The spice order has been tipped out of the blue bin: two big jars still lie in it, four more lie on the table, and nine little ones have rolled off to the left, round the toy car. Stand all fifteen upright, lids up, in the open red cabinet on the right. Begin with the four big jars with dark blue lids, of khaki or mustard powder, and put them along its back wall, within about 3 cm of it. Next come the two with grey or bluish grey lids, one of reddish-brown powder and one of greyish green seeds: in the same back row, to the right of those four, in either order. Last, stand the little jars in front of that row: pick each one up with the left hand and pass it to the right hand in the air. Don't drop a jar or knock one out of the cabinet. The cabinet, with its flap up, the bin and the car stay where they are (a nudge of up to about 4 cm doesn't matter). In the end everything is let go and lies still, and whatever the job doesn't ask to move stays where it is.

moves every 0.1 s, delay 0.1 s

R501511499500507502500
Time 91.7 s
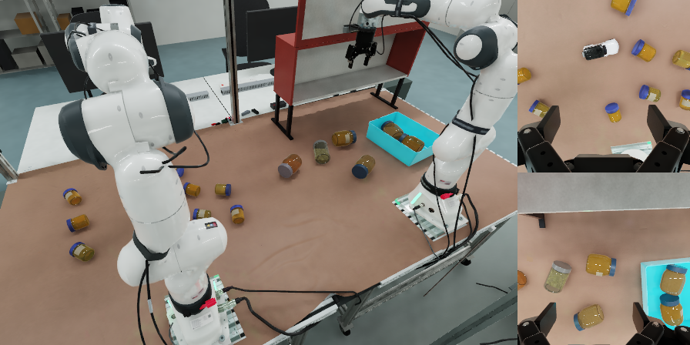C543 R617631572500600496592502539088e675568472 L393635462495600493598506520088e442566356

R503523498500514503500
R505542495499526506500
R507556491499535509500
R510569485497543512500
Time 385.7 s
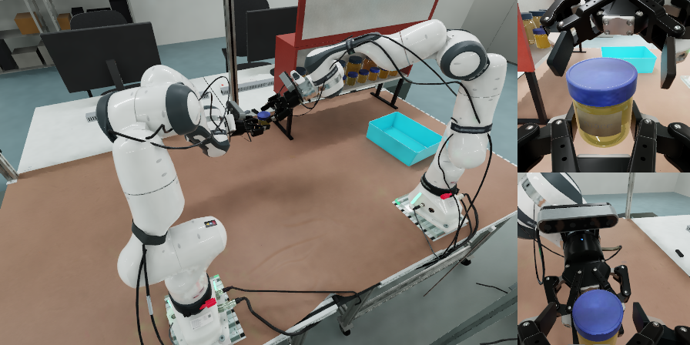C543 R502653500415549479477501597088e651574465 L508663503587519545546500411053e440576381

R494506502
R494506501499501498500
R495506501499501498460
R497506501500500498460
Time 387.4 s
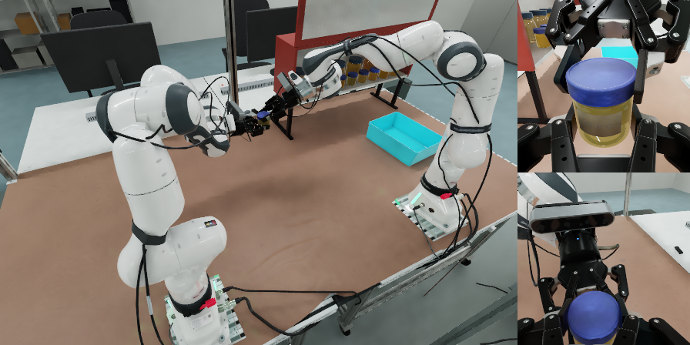C543 R500654501416550480478502598056e649575466 L508663503587519545546499411053e440576381

R504500500
R504500500
R503500500
R503500500
R503501500
R503501500
R503501500
R502501500
R502501501
L498500501
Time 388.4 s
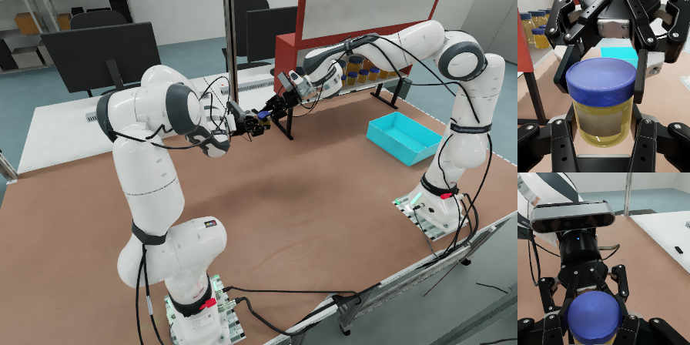C543 R501654501416550480478502598056e650574465 L509663503587519545546499411053e440576381

L498500502
L498500502
L498500501
L498500501
L498501501500500500536
L498501501500500500536
L498501501500500500536
L499502500500500501527
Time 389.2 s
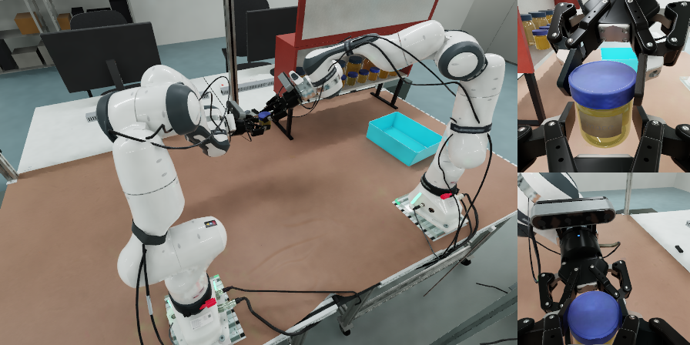C543 R502656502417552480478502598056e650574466 L508662504587518545546500411074e440576381

R495492497 L501504498499500501514
R493490496 L502505497
R493490495 L502505497
R493492496 L502505497
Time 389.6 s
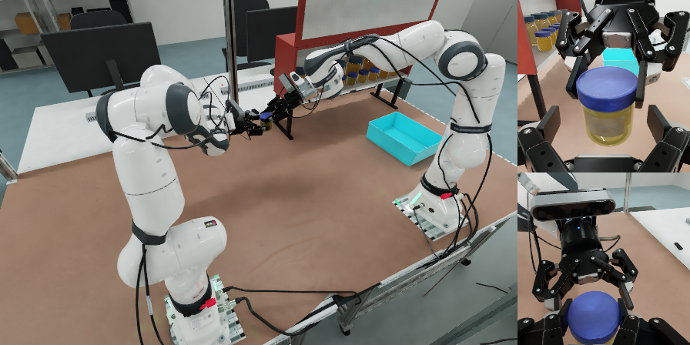C543 R503655502417551480478502598056e650574466 L508662504587518545546500411088e440576381

R494495497 L502505497
R495498498 L502505497
R497501499 L502505497
R498502501 L501504498
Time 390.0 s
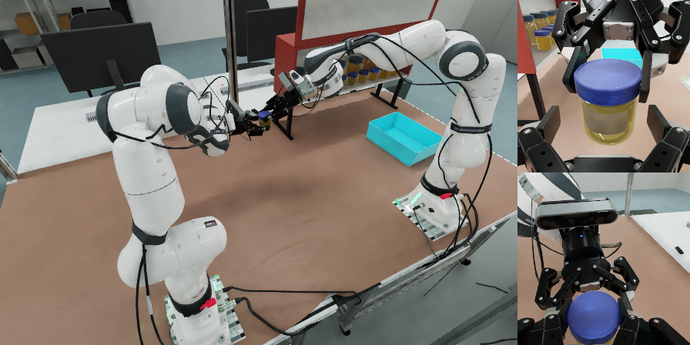C543 R502654501416551480477502597056e650574465 L508662503587519545546499411088e440576381

R498502501 L501502499
R508497504 L496500498
R518492507 L491498496
R536490518500504499490 L480495491
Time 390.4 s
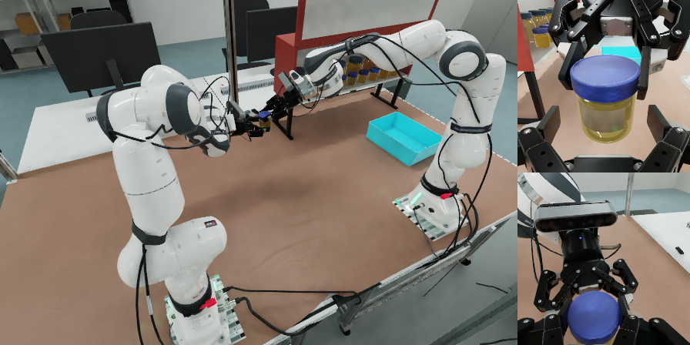C543 R502653501416550480477502597056e652573465 L508663503587520545546500411088e440576380

R553489528500508498490 L470491486
R567499546500517497490 L454482476
R575509559501526496490 L442474467
R577514566500532496490 L436468461
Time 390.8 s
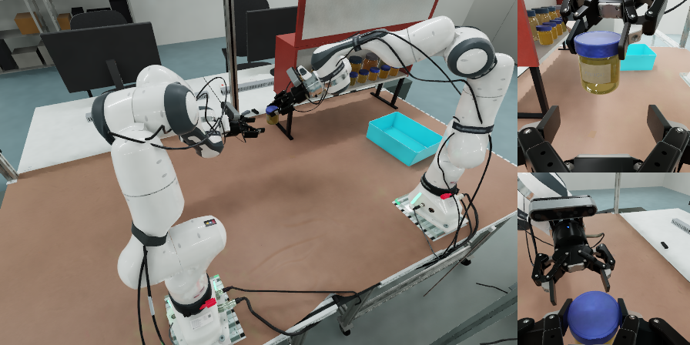C543 R514652514415552492491501600056e657571464 L498662500587520545546499411088e439574377

R576517568500532497490 L435465458
R574512569499530499490 L447468462
R573507572499529500490 L459471467
R574501573499528501490 L477479477
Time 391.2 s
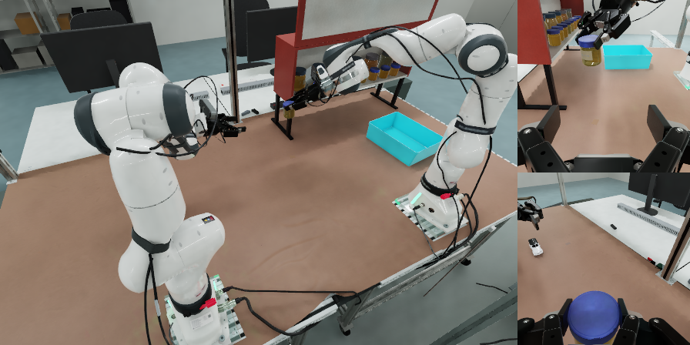C543 R532657533418554517521501598056e663569463 L482656492587520545546499411088e440570368

R574497573500527502490 L490486485
R575494569501526503490 L497490490
R576492568502526503490 L499492493
R574490569504525503490 L499492494
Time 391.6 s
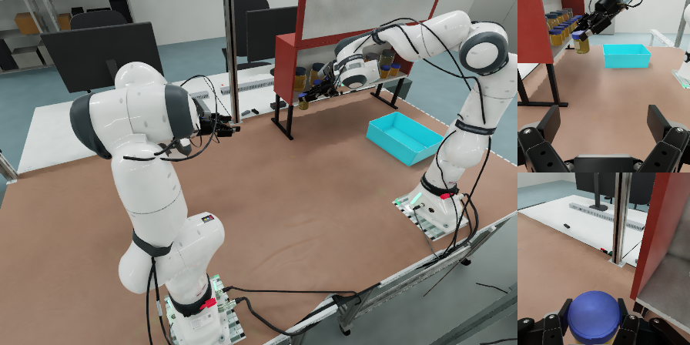C543 R556658558426553542551502586056e667568465 L478654489587521545546499411088e441569364

R571488572505525503490 L499491494
R541490577505520503490 L498492495
R513494581504516502490 L497494496
R480502574502509501490 L498496497
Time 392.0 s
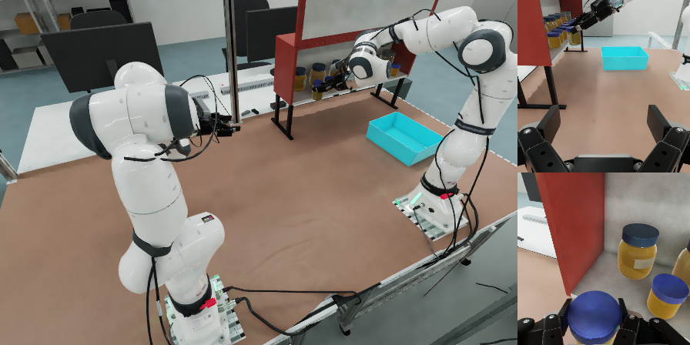C543 R573654580435547560569501573056e667569469 L478652488587520545546500411088e442568363

R456514568500505499490 L499498498
R452522555499503498490
R457524546498502497490
R474519532498502497490
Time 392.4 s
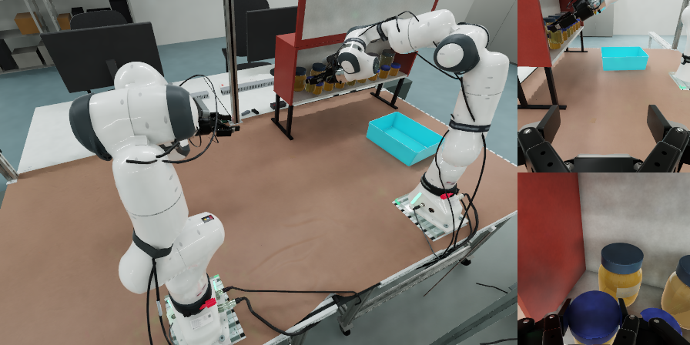C543 R563655594436545563570501571056e659574477 L478651487587520545546500411088e442568362

R489510522499502498490
R500502514
R505498509
R506498506
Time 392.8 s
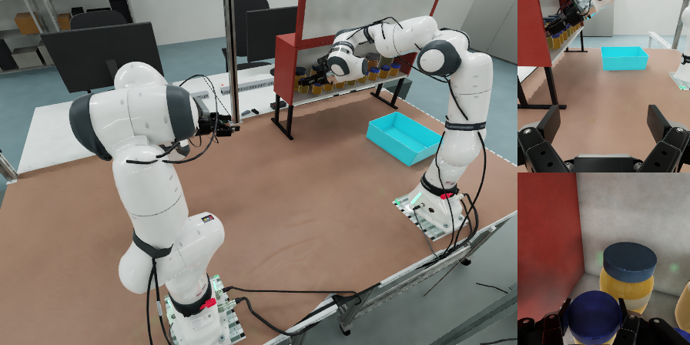C543 R557658599437546563571500571056e652579483 L478651487587520545546500411088e442568362

R506499505
R504500503
R502501502
hold
